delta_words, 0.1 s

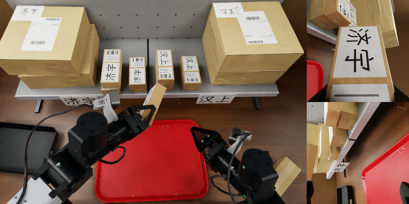R 139 561 170, -50 39 77, 42 89 -19, 92. L -14 492 220, 68 31 66, 44 -90 -3, 56. Camera 784, 1 89 46, 100 -1 0

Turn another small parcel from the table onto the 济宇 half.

R right 55 up 7 near 13 tipnear 2 tipright 25 open 1 L left 15 up 11 away 45 tipaway 10 ccw 8 tipleft 22 close 41
